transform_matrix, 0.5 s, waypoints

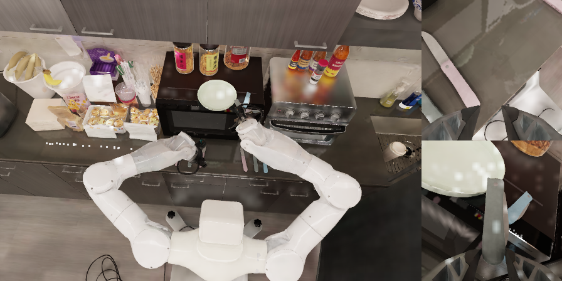R 548 -69 351, 78 4 -63, 38 -83 41, 20. L 431 99 106, 23 -30 -92, -67 -74 7, 19. Camera -84 34 1216, 50 3 -87, 10 -100 2
right matrix: 0.500 0.378 0.779 0.548 0.560 -0.828 0.043 -0.069 0.661 0.415 -0.625 0.351; gripper: 0.020
left matrix: 0.707 -0.669 0.231 0.431 -0.601 -0.740 -0.303 0.099 0.373 0.075 -0.925 0.106; gripper: 0.019

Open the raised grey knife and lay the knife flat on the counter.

right matrix: 0.023 0.478 0.878 0.488 0.875 -0.434 0.214 -0.115 0.483 0.764 -0.428 0.270; gripper: 0.000
left matrix: 0.420 -0.893 0.160 0.437 -0.804 -0.448 -0.390 0.069 0.420 0.035 -0.907 0.183
